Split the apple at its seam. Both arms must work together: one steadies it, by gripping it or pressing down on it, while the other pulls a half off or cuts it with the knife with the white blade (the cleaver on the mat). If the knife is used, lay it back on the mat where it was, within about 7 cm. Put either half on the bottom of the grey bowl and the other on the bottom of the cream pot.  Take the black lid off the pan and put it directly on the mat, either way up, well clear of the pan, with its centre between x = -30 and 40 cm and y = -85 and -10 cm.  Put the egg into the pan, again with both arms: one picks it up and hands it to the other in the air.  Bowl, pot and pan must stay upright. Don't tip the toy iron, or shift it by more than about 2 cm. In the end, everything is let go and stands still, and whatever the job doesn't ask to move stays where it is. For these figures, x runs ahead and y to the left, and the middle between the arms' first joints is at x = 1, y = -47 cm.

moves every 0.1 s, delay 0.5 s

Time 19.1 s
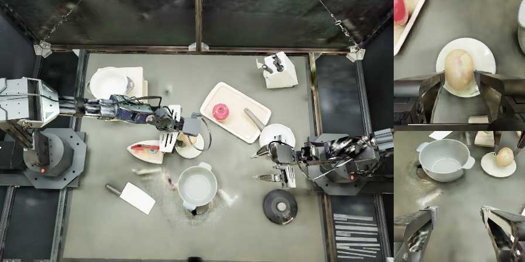C573 R539723289416554500501502400053 L496742314544589491518501598039

L514485494
L507492499
R500500497 L502497501
R500500497 L501497501
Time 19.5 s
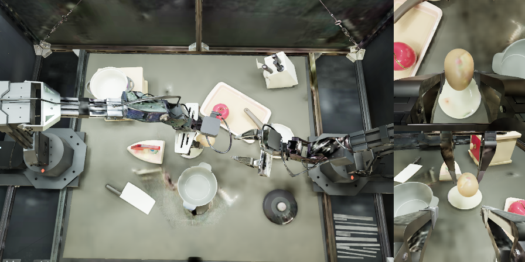C573 R526718302409535522477501403053 L510725308546588489522501598039

R500500498 L501497501
L501497501
L501497501
L501498501
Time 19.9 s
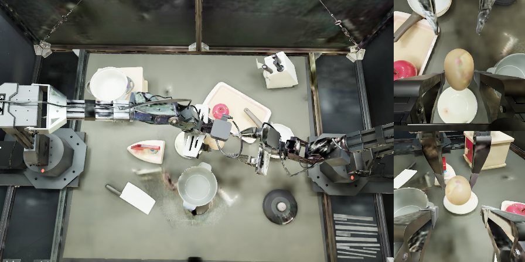C573 R525717303409533525474501403053 L515721305546588488524500597039

hold
hold
hold
R493498503
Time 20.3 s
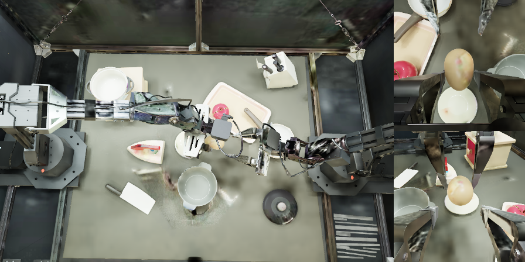C573 R525717303409533524475502403053 L516720305547588488524500597039

R486497506500502501500
R479501508
R474506509
R478507508
R483505506
R491502504
R496501503
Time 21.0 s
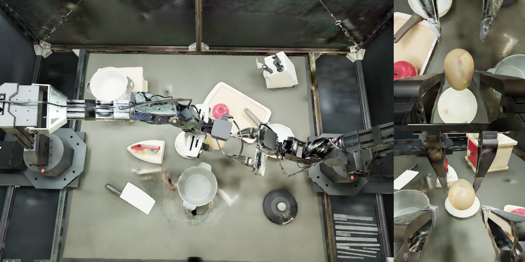C573 R522717303408532524476503403053 L516720305547588488524500597039

R498499503498501500494
R498499503498501500494
R499499503499501500488
R500498502499501501488
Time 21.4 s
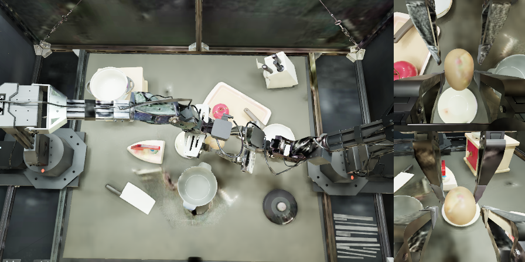C573 R515719305409532525475503403053 L516720305547588488524500597039

R500498502499501501488
R500498501499501501488
R500498501499501501494 L499500500500500500517
R500499501499501501494 L499499500499500500517
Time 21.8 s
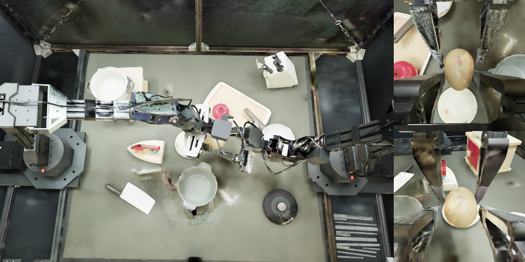C573 R514720305409533524475503403046 L516720305547588488524500597039

R500499501500500500494 L499499500500500500511
R500500500500500500504
R500500500 L494490502
L489480504
